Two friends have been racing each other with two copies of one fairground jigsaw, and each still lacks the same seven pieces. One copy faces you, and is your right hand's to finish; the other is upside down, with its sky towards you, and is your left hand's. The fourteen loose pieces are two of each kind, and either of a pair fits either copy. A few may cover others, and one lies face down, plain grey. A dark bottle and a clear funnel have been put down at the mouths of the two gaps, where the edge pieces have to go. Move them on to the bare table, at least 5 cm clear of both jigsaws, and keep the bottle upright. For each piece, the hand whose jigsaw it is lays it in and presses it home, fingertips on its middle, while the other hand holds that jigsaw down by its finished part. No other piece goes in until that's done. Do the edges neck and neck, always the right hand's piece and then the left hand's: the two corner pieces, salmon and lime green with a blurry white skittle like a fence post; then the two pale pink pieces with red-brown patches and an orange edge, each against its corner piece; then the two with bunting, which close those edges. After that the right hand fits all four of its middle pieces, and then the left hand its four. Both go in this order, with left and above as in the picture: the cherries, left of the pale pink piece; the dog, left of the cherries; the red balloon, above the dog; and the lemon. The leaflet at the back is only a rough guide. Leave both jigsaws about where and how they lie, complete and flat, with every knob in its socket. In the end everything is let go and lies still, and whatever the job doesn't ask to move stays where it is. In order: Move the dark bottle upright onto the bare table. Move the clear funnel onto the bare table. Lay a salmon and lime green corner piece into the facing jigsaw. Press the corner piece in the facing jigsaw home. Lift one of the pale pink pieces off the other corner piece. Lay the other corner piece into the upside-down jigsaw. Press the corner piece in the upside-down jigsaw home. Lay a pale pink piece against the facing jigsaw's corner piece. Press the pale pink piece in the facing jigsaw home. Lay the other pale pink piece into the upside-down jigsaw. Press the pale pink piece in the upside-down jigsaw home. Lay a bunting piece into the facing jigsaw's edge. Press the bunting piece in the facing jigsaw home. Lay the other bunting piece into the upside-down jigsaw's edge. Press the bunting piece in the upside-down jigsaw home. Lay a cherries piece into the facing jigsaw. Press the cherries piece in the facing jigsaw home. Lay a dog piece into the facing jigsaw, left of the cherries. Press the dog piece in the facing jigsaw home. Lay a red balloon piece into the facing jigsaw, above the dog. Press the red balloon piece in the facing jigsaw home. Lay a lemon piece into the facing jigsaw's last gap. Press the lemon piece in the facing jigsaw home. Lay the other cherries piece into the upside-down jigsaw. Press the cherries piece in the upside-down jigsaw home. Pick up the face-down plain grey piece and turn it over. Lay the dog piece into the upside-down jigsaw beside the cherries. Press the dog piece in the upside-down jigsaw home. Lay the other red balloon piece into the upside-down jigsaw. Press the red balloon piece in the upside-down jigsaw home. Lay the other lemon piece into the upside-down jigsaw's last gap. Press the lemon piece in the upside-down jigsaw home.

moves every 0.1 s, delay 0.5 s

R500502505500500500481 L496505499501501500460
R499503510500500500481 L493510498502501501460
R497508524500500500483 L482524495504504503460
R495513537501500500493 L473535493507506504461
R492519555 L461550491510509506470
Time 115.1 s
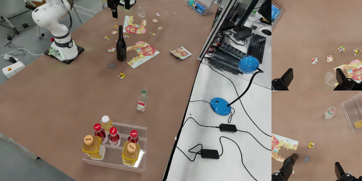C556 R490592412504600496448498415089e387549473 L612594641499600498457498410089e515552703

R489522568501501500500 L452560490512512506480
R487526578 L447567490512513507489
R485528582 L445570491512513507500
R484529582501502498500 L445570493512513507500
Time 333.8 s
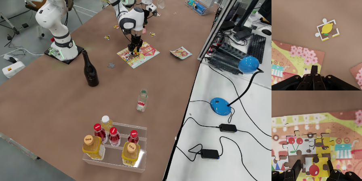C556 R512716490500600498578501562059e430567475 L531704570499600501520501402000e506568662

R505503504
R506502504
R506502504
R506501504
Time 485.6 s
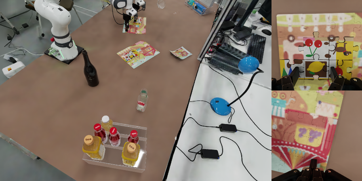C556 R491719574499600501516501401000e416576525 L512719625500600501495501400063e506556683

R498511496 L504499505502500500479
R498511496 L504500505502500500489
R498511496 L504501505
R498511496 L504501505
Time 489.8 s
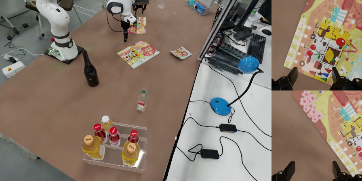C556 R489706521499600500510500401080e409558499 L522707633501600499404501472077e498550700

R489493473 L497494511502507501500
R491495487 L496495509502504501500
R493496495 L496496509502502501500
R494496498 L496496509
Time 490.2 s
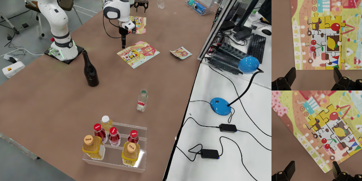C556 R486704498498600500508500400080e406554489 L526704637502600498400502510080e496549705

R494496498 L497496509
R494496498 L497496507
R495497499 L498497505
R496497500 L498498502
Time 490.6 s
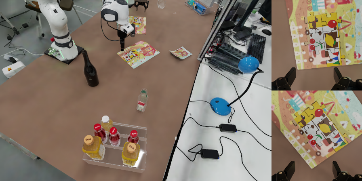C556 R485703489498600501508501400080e404553485 L526703638502600498401502517080e495549707

R498498500
hold
hold
hold
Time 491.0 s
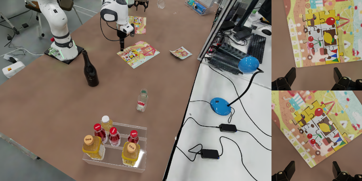C556 R484703489499600501509501400080e403553484 L526702640501600500402501518080e494549708

hold
hold
hold
hold
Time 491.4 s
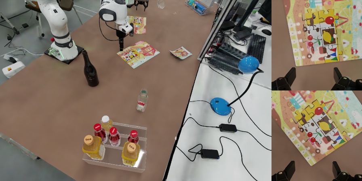C556 R483702488500600502509502400080e401552483 L525702641501600500402501518080e493549710

hold
hold
hold
hold
